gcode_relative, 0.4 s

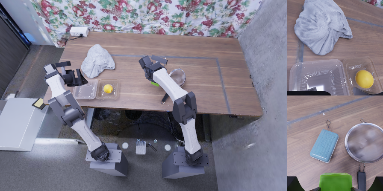R 454 -40 126, 59 -31 -75, -43 -90 4, 44. L 420 435 113, 68 -37 -64, -13 -91 38, 74. Camera -140 24 981, 49 1 -87, 4 -100 1

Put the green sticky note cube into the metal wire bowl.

T1 G91 G1 X16.3 Y-39.4 Z-6.3 A-1.2 B-1.4 C-10.8 S38.3
T2 G91 G1 X2.8 Y52.2 Z-9.4 A-5.5 B2.7 C4.5 S74.0
